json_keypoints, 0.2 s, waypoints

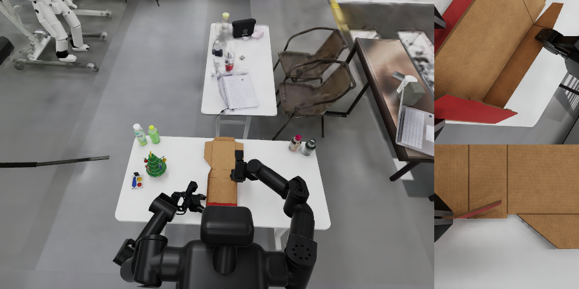R 519 -87 52, 19 -1 -98, -1 -100 1, 3. L 364 66 47, 12 -86 -49, -85 -35 40, 96. Camera -103 28 1376, 55 1 -84, 3 -100 1
{"right": {"points": [496.8, -85.3, 169.7, 519.1, -75.5, 51.7, 518.9, -98.1, 51.9]}, "left": {"points": [349.5, 169.7, 105.9, 314.5, 46.2, 69.9, 413.1, 86.6, 23.2]}}

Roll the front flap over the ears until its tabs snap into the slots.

{"right": {"points": [492.6, -83.6, 167.5, 513.1, -74.0, 49.2, 513.2, -94.0, 49.3]}, "left": {"points": [353.8, 172.1, 107.2, 323.9, 49.4, 68.0, 418.1, 90.5, 25.3]}}
